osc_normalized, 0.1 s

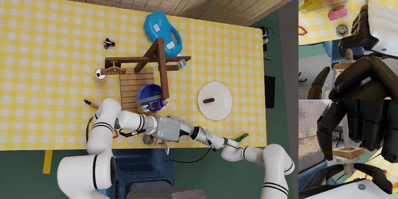R 277 -10 179, -60 79 -13, 78 61 10, 17, tips -7 80 132, -5 121 138, -14 89 85, -32 88 81, -51 93 79. L 274 -7 212, -43 -4 -90, -13 -99 10, 71, tips 13 52 135, 14 140 143, 20 86 84, 37 87 77, 56 94 73. Camera 347 258 1032, 10 -25 -96, -1 -97 25

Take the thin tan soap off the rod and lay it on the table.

[0.000, 0.000, 0.000, 0.000, 0.000, 0.000, 1.00, 0.000, 0.000, 0.000, 0.000, 0.000, 0.000, 0.000, 0.000, 0.000, 0.000, 0.000, 0.000, 0.000, 0.000, 0.000, 0.003, 0.000, -0.001, 0.000, 0.000, 0.000, -0.37, 0.000, 0.000, 0.000, 0.000, 0.000, 0.000, 0.000, 0.000, 0.000, 0.000, 0.000, 0.000, 0.000, 0.000, 0.000]
